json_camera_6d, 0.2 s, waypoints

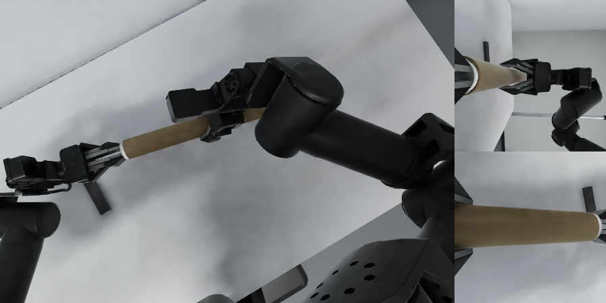R -55 -59 580, -47 25 85, -30 -95 11, 46. L -239 0 570, 95 -31 3, 31 94 -11, 11. Camera 712, 0 -11 -99
{"right": {"position": [-0.055, -0.059, 0.580], "rotation": [-0.828, 0.208, -0.521, -0.304, -0.947, 0.105], "gripper": 0.046}, "left": {"position": [-0.239, 0.000, 0.570], "rotation": [-0.002, -0.113, -0.994, 0.310, 0.945, -0.109], "gripper": 0.011}}

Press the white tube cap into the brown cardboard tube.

{"right": {"position": [-0.057, -0.057, 0.580], "rotation": [-0.828, 0.207, -0.521, -0.305, -0.946, 0.108], "gripper": 0.001}, "left": {"position": [-0.243, 0.002, 0.570], "rotation": [-0.006, -0.109, -0.994, 0.297, 0.949, -0.106], "gripper": 0.024}}
